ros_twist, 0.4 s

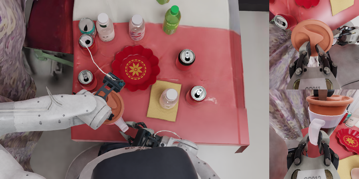R 217 61 138, 38 92 -12, 92 -38 1, 27. L 273 124 218, 12 -8 -99, -55 -83 0, 18. Camera 124 15 1430, 18 1 -98, 3 -100 0

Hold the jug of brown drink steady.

right_twist: {linear: {x: 0.000, y: 0.000, z: 0.000}, angular: {x: 0.00, y: 0.00, z: 0.00}}
right_gripper: {position: 0.000}
left_twist: {linear: {x: 0.001, y: -0.001, z: -0.026}, angular: {x: 0.00, y: 0.00, z: 0.00}}
left_gripper: {position: 0.000}
